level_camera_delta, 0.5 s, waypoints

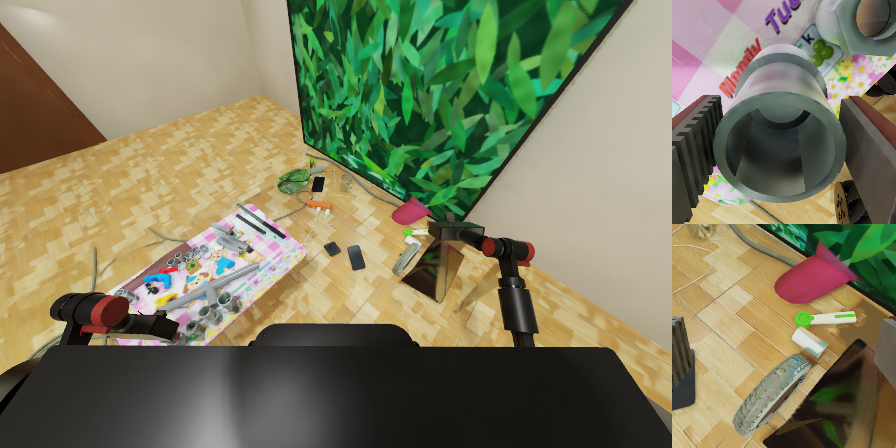R 406 652 509, 2 64 76, 100 -2 -1, 70. L -498 715 126, 0 100 1, 100 0 -4, 43. Base. Camera 811, 1 79 61, 100 -1 0

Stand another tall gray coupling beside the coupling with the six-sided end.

R500500500500500500500 L499516500500500500487 B499500501
